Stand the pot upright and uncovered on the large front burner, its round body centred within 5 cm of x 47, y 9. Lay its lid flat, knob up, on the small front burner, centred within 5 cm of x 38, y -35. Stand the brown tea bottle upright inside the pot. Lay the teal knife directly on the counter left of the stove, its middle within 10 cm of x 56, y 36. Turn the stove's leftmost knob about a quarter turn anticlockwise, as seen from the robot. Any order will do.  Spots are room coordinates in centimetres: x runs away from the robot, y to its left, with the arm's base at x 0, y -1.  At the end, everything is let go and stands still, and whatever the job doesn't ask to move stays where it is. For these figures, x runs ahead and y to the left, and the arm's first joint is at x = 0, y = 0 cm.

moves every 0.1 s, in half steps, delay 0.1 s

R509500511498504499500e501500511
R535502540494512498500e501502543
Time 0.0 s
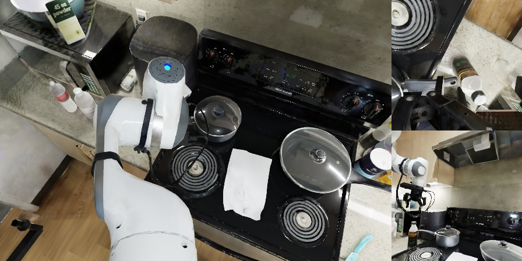C562 R467678346479597514402480494088e492597221

R574506580490526494500e506508586
R622512625485540490500e514520637
R664528656477552486500e523536678
R697546667474560484500e532556704
R710562663473562480500e541574709
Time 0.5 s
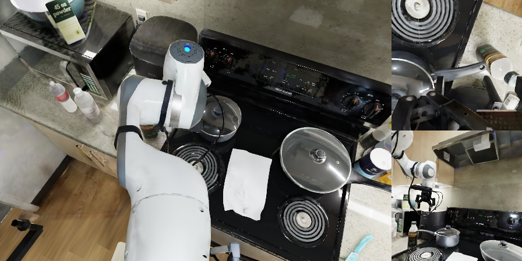C562 R489680362488599511403486518088e494600235

R706570644474560481500e547588696
R678564615479552482500e547588665
R627544582485538487500e536572619
R570518551489524491500e522550573
R528496529494512495500
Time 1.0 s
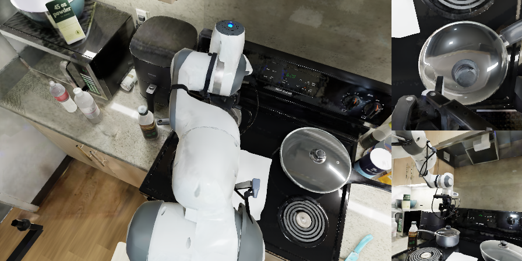C562 R521694380499600501412499547088e500610260

R507482514497506495500
R502480507
R500484503
R499490502
R499494502
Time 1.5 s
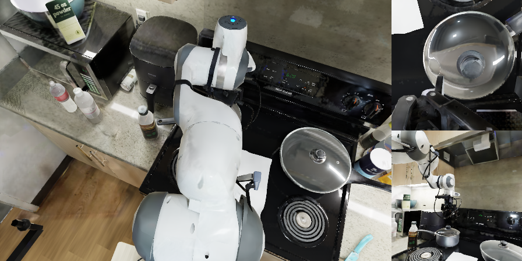C562 R522692382501600500413501549088e501612263

hold
hold
hold
hold
hold
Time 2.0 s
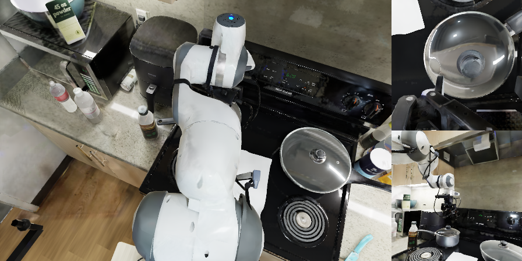C562 R521692382502600500413502549088e501613264

hold
hold
hold
R505522507502500501489
R510546513502500501489
R513570519502500501483
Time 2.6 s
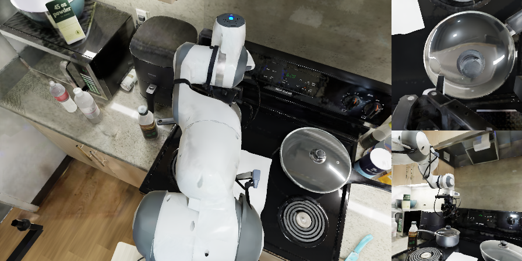C562 R521693382502600499413502549077e501614265

R516582524502500501492
R515568523503500500493
R511558517
R510546513
R509538511506500499500
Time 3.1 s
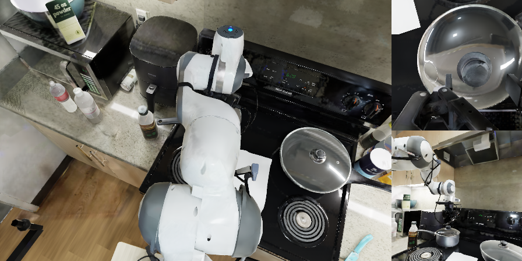C562 R522706385501600497413503549069e502617269

R509530508506500499500
R509528505
R509526502
R507524501
R508526499
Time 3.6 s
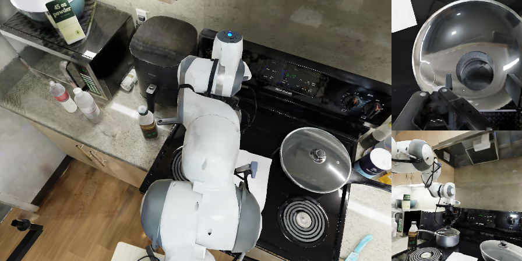C562 R523710386501600497413503549069e503619271

R507526498
R507526498
R507520498
R507514498
R508510499
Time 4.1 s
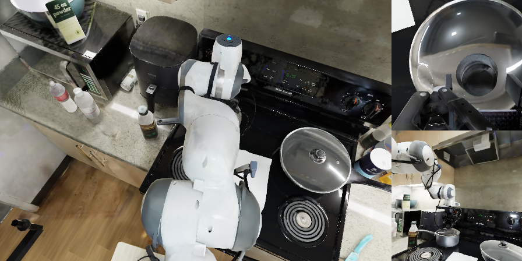C562 R523713386501600497413503549069e503619271

R508506499
R505504497
R505500494
R501496493
R501494493
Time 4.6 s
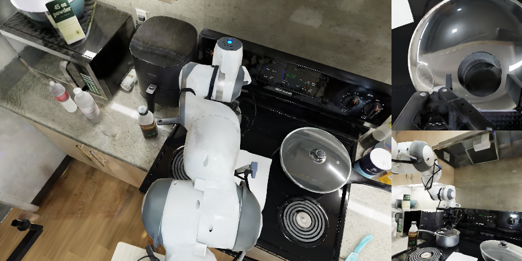C562 R524715386502600499413502550069e503619271

R498492493
R498494496
R500496497
hold
hold
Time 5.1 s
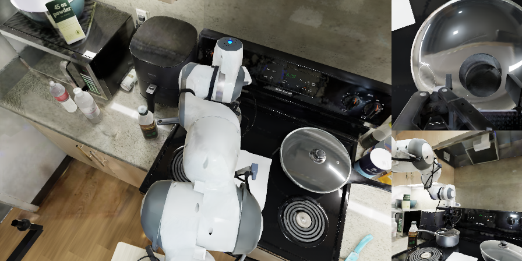C562 R524714385502600500413502550069e503618270

hold
hold
hold
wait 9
R497502503502500501460
R497502503502500501460
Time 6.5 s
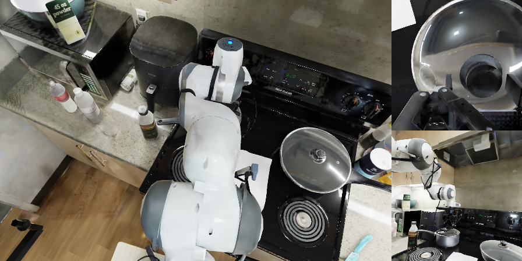C562 R524714385502600500413502549066e503618270

R500502503500500500460
R502502501500500500460
R502502501500500500460
R503502500500500500460
R503502500500500500460
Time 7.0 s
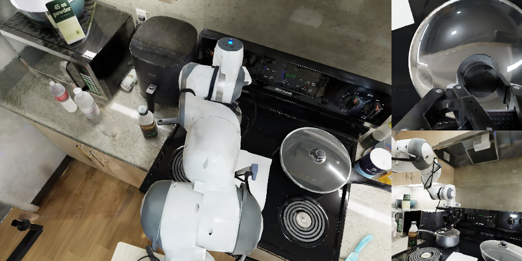C562 R523714385501600500413501549042e503618270

R503502500500500500460
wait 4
R503474500
R502444501
R503416500
R501390498
R506384487
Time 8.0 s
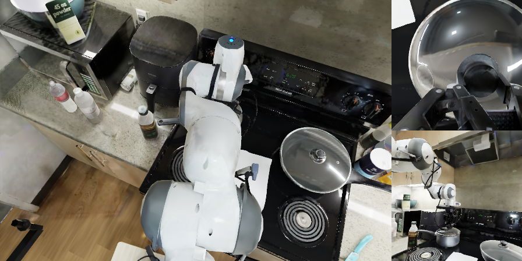C562 R525708386502600501413501549042e503617269

R509386471
R518414450
R527438434
R537460416
R541474401
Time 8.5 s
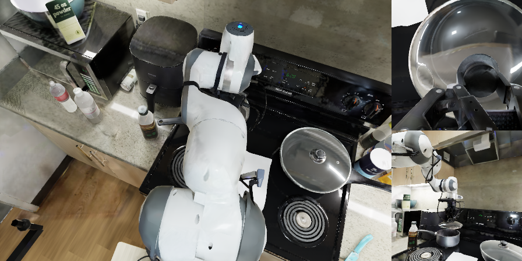C562 R530698382502600501413501549042e503614264

R538480399
R538480399
R537480400
R537480400
R520478423
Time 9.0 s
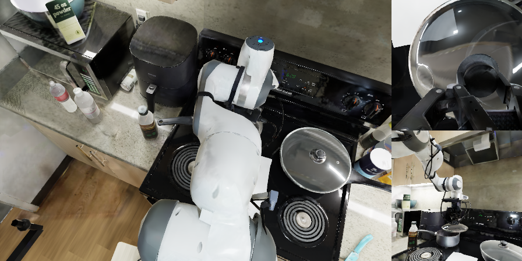C562 R541699366501600498413502549042e505608256

R520478423
R523478423
R529480415
R521478431
R523478428
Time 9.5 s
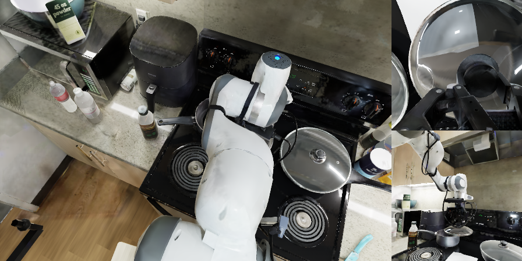C562 R550700353501600498413502550042e505603247

R525480427
R532480418
R521480434
R524480431
R525480430
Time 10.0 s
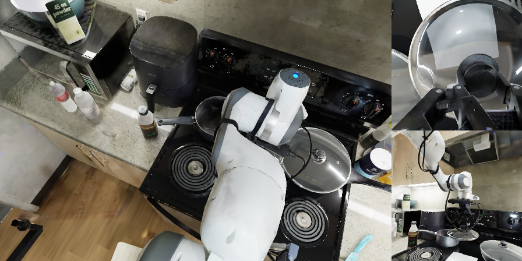C562 R558701341501600498413501550042e505601240

R533480420
R524480437
R527478434
R529480431
R536482423
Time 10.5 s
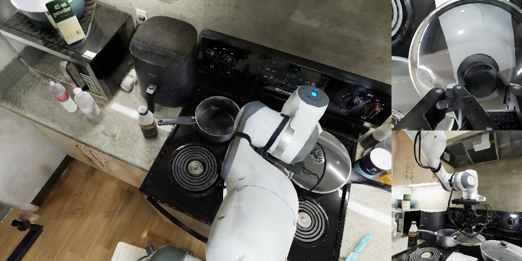C562 R565702330500600498413501550042e504599234

R526480438
R528480435
R531480432
R539482423
R530480439502498494490
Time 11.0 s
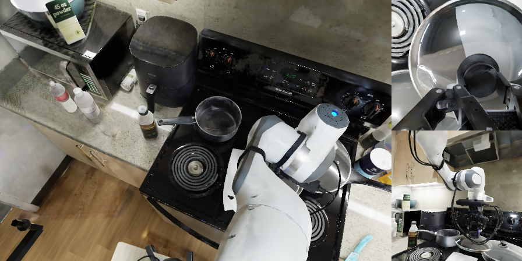C562 R573703318499600499413499550042e504598229

R533480436502498494490
R534480435502498494490
R540482424502498494490
R530480439502498494490
R533480436502498494490
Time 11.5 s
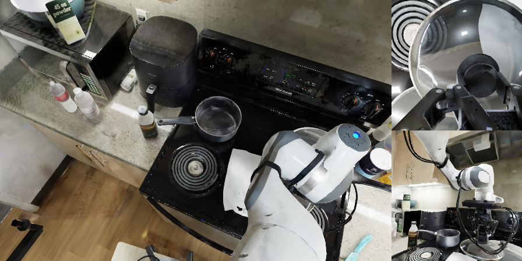C562 R581704306499600499414499550042e504598225

R534480435502498494490
R541482430502496494490
R544484425502498494490
R544484425502498494490
R541488430499498494490
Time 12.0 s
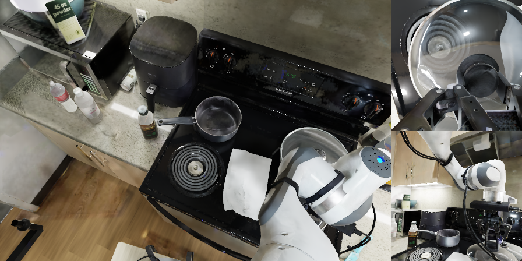C562 R590705293499600500414499550042e505597221

R537490434499496494490
R533500442501496493490
R531510448502498494490
R525526458
R518540469
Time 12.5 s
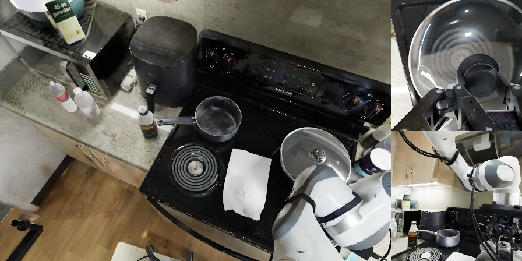C562 R597708281499600500414499550042e506597220

R512558486
R507574498
R505562507
R506558518
R509548526
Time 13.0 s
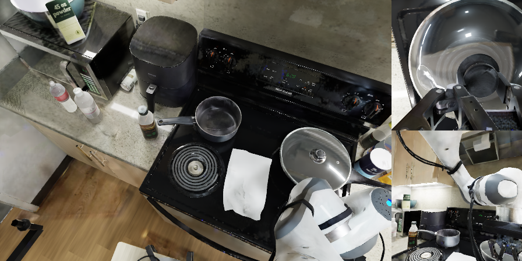C562 R598722278500600499413500550042e509598224

R510540529
R507534532
R504520529
R504514529
R504508529
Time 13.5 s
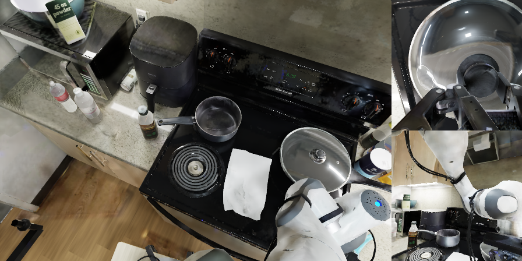C562 R599730280500600499414501550042e513600230

R504506529
R504502527
R504504527
R504504524
R504506524
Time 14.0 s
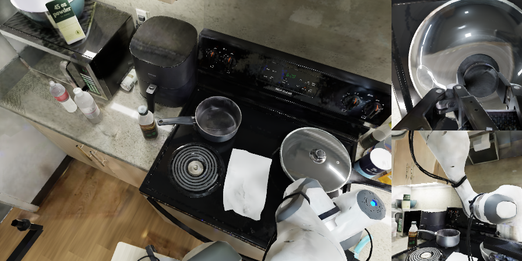C562 R599733281501600499414501550042e514601233

R502506523
R500506521
R500506521
R499506520
R499506520
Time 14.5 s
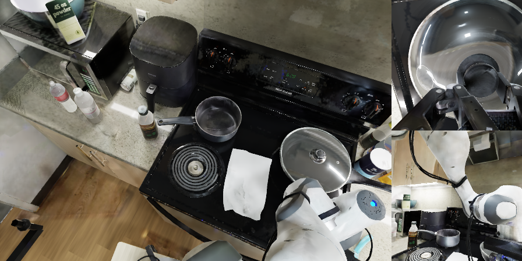C562 R600733281501600500414501550042e515601233

R499506517
R497504516
R498504512
R498504509
R498504506
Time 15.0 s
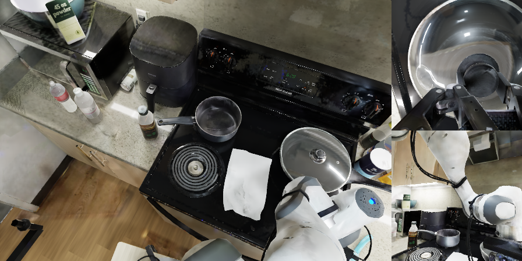C562 R600733283501600501413501550042e515601234

R499504502
R500504500
R498504499
R500504497
R500504497499500502520
R500504497499500502520
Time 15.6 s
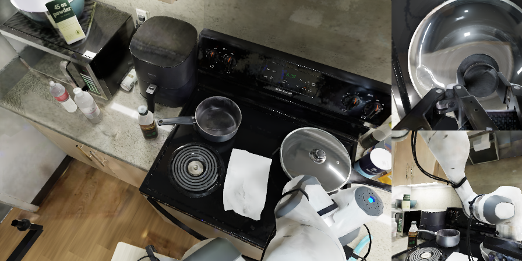C562 R600733284501600501413501549042e515601234

R500504497499500502520
R500502497498500499514
R504492498501500498505
R506486499
R504488498
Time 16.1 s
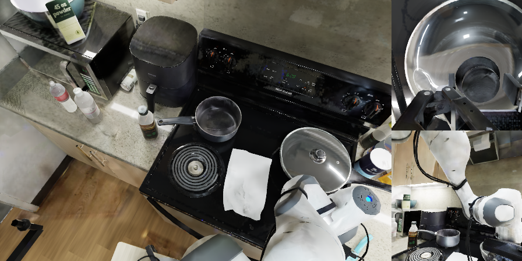C562 R599735284501600500413501549062e516602235

R501490498
R498492499
R496492499
R496492499
R494494498
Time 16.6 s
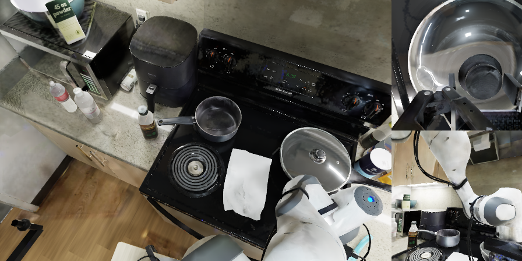C562 R600734284501600500413501550062e515602234

R494476498
R494456495
R488426498
R484400500
R479386509496502502493
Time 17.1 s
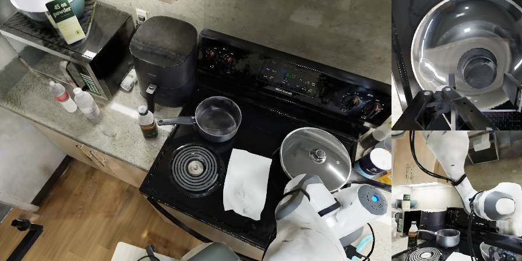C562 R600726285502600502412501548062e512600230

R472382518496504502493
R471402520496504502493
R472422521495504503500
R480456512493504502500
R489482504493504502500
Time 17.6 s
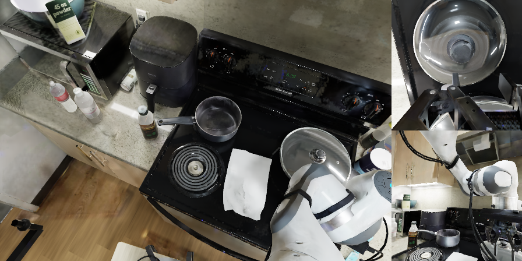C562 R597707289502600503412500548053e506598222

R493498499493504502500
R494504498493504502500
R494504498493504502500
R494504498493504502500
R497504500493504502500
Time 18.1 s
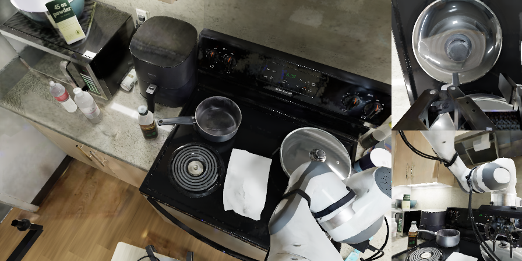C562 R596707289502600502413501548053e505597221

hold
R504502501
R507504501
R508504499
R506504499
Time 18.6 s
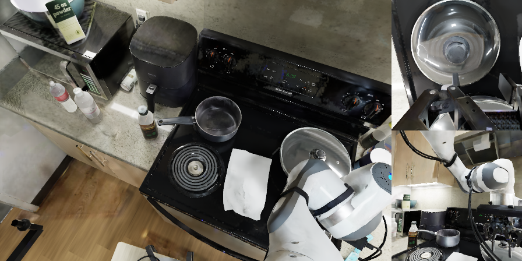C562 R596707289501600500413501550053e506597222

R503502500
hold
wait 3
R497496519e501500506
R487486572500500497500e507504529
R464474652e514510561
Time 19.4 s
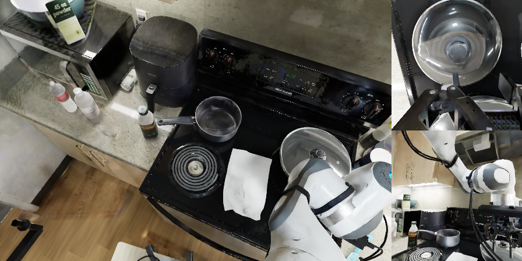C562 R596707291502600500413502550053e507598225

R426466738498500496500e520520600
R437480697e521520588
R403486734e521530609
R360492758502504504500e515540625
R386494702503504505500e512534598
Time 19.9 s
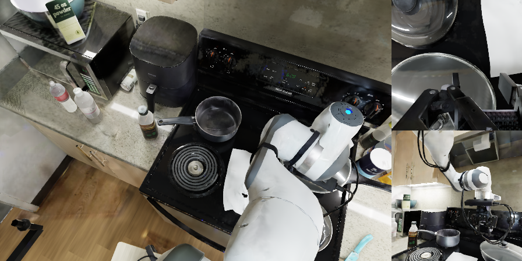C562 R579701330505600499413505548053e507601237

R342496717504502508500e504542608
R321500705504502511500e501548605
R366498651504504511500e501538579
R364500634503504513500e499538572
R403502594503504513500e501532555
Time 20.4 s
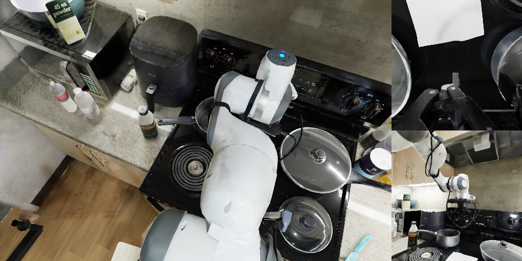C562 R546700366502600501412502548053e506607254

R441500561502504510500e505522535
R472500534502504507500
R492498516502504507500
R496498507502504507500
R496498505502502507500
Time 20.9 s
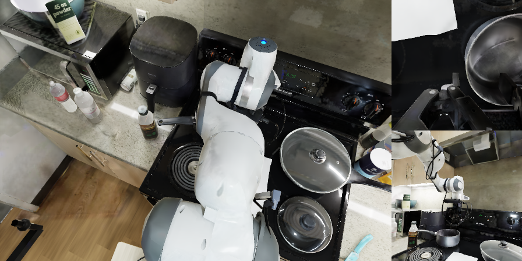C562 R541700372501600501413500549053e506610258

R496500505502502507500
R496500505
R497500503
R496500502
hold
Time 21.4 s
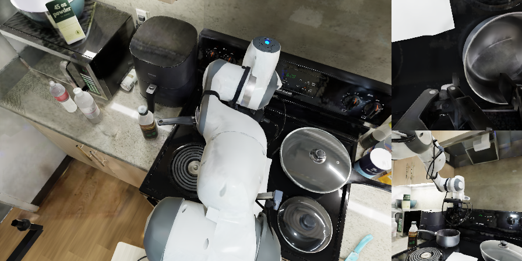C562 R541700372498600502413498550053e507610258

hold
hold
hold
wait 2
R506526499
R508552499
